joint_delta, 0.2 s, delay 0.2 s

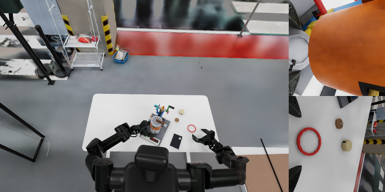R joints -29 -75 80 -73 -72 -30 20, 453 -434 31, 75 43 -49, 50 -87 -1, 96. L joints -40 31 -68 -85 32 12 -24, 458 -81 34, 25 -83 -50, -96 -28 0, 84. Camera -109 45 1399, 56 -1 -83, 2 -100 2

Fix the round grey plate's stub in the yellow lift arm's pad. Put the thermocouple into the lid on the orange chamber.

L570511536390543580700459
